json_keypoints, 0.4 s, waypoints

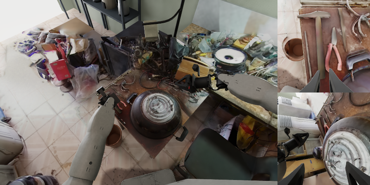R 548 -256 287, 42 74 -52, 1 -58 -82, 60. L 615 141 140, 52 1 -86, 40 -89 23, 14. Base. Head -12 58. Camera 170 46 915, 52 -10 -85, -22 -98 -2
{"right": {"points": [498.3, -345.0, 349.8, 548.1, -232.7, 319.8, 548.7, -278.9, 254.5]}, "left": {"points": [553.0, 139.6, 243.0, 621.7, 126.5, 144.0, 608.2, 156.3, 136.4]}, "base": [0.0, 0.0, 0.000], "head": [-0.211, 1.011]}

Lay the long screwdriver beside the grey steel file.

{"right": {"points": [498.0, -345.3, 349.2, 548.1, -232.9, 320.0, 548.8, -278.7, 254.4]}, "left": {"points": [560.2, 147.4, 285.9, 630.9, 124.3, 190.3, 619.8, 154.0, 180.7]}, "base": [0.0, 0.0, 0.001]}
